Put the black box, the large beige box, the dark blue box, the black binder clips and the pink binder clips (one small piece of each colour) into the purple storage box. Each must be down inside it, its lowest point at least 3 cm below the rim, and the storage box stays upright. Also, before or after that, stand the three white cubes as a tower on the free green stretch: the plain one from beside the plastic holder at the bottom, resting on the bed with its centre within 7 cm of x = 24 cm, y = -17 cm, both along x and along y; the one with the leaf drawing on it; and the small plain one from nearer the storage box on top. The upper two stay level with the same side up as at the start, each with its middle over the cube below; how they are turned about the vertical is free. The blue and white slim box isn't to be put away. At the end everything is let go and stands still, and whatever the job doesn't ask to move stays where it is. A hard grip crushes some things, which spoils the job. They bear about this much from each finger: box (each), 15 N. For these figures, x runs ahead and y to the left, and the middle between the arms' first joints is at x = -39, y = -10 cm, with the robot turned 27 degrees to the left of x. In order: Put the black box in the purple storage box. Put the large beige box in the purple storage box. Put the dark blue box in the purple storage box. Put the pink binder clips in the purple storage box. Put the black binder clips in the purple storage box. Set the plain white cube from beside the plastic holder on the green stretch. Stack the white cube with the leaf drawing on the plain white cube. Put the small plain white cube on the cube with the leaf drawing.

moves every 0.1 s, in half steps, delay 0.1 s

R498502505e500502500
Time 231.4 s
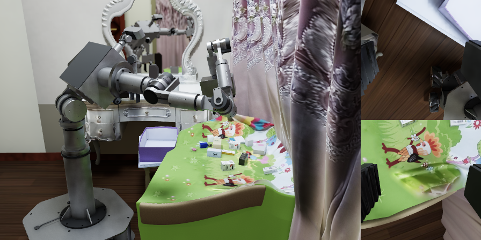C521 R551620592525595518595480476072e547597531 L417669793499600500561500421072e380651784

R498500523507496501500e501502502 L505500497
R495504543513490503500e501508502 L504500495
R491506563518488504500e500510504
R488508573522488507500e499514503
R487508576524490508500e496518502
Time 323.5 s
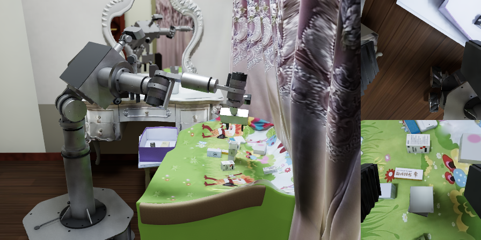C521 R578669664517576563597500474072e555593548 L417669793499600500561500421072e380651784

done
